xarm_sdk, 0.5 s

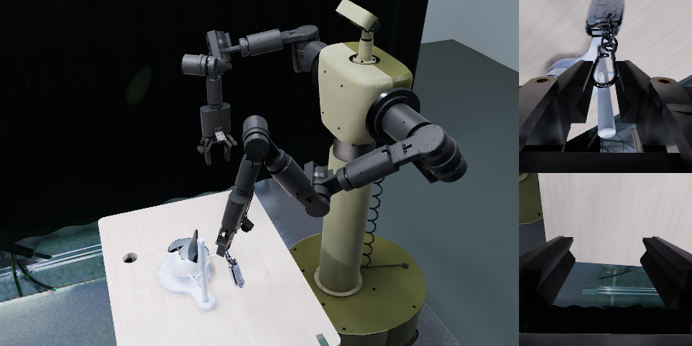R 418 -188 240, 0 0 -100, 100 7 0, 56. L 528 253 249, 23 -13 -96, 64 76 5, 19. Camera 787 1239 1186, -28 -78 -56, -94 34 0
right.set_servo_cartesian([417.7, -187.8, 240.4, 179.8, 0.0, 93.9])
right.set_gripper_position(611)
left.set_servo_cartesian([527.8, 253.0, 249.4, 176.8, 15.1, 139.0])
left.set_gripper_position(207)

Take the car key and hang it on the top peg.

right.set_servo_cartesian([417.8, -187.6, 240.6, 179.9, 0.0, 94.0])
right.set_gripper_position(631)
left.set_servo_cartesian([529.6, 249.7, 243.1, 176.8, 15.1, 138.7])
left.set_gripper_position(60)
